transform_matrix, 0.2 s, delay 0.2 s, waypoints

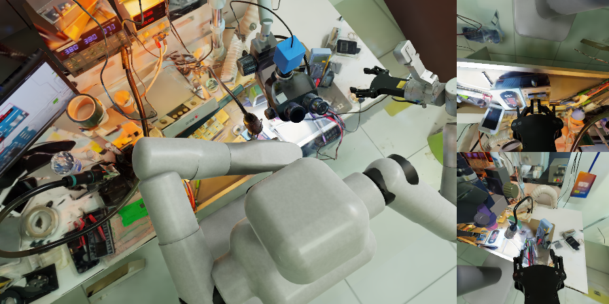R 252 -440 232, 74 31 -60, 36 -93 -3, 70. L 271 -74 69, 34 4 -94, -15 99 -1, 10. Camera 75 125 1131, 21 -13 -97, -52 -85 0
right matrix: 0.566 0.358 0.742 0.252 0.189 -0.933 0.306 -0.440 0.802 -0.033 -0.596 0.232; gripper: 0.070
left matrix: -0.929 -0.147 0.341 0.271 -0.141 0.989 0.044 -0.074 -0.343 -0.007 -0.939 0.069; gripper: 0.010

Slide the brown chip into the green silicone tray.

left matrix: -0.930 -0.146 0.338 0.271 -0.137 0.989 0.049 -0.071 -0.341 -0.001 -0.940 0.072; gripper: 0.003
